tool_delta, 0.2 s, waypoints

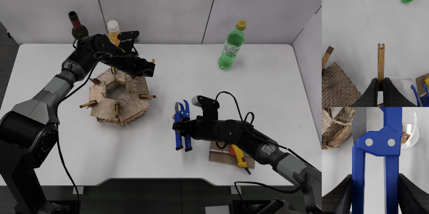R 73 722 262, -51 79 35, 84 54 2, 47. L -37 662 427, 57 81 17, 80 -48 -37, 6. Camera 859, 0 91 42, 100 0 0

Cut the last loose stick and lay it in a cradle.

R500500500500500500499 L507442456527497553494
